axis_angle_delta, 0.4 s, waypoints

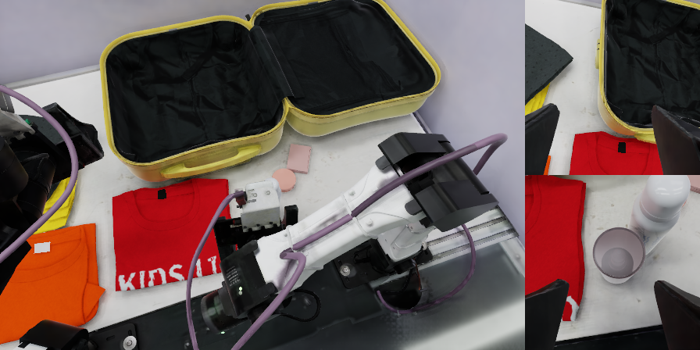R 107 -62 103, 85 -12 -51, -15 -99 -1, 81. L 293 202 268, 97 -8 -24, -2 -97 25, 91. Camera -117 -8 719, 47 -15 -87, -31 -95 -1

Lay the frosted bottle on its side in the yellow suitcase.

right position: 3.0 -1.0 -4.8; rotation: -0.90 0.38 0.20 0.8; gripper: 8.0
left position: 0.0 0.0 0.0
